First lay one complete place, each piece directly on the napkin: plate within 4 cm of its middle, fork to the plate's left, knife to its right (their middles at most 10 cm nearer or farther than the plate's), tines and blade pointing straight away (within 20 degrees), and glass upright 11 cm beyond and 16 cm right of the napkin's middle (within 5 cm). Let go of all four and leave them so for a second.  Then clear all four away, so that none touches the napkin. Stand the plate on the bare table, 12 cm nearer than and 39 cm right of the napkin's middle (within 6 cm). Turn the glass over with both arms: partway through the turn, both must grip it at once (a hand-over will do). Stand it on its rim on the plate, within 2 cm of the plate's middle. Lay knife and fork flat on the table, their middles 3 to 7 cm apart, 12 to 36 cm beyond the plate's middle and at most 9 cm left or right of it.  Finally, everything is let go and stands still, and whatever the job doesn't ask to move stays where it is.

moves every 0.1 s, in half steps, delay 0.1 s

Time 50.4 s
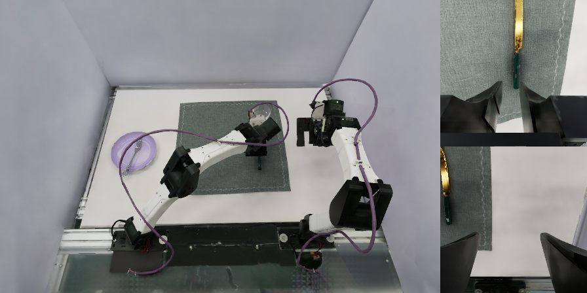C559 R584703376498587549600500503091 L529723375512587548599487498028

L411480502499508498500
L441486503500508496500
L446486505502510495500
L442490505500510496500
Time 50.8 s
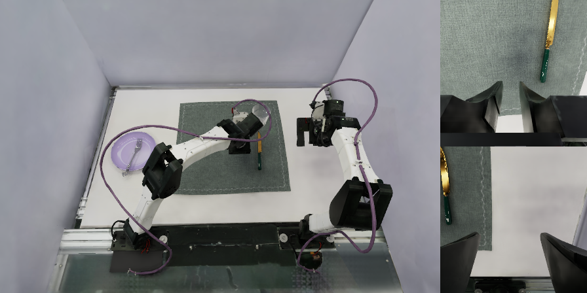C559 R584703376498587549600500503091 L515719375510587548599489499028

L425494500499510498500
L439490504500508496500
L438486506502510495500
L439490502500510496500
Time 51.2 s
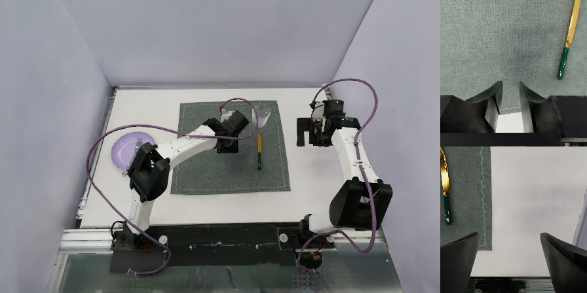C559 R584703376498587549600500503091 L503718375509588547600491498028

L425496499499512498500
L439496502499510498500
L437496502499510498500
L438496500499512498500
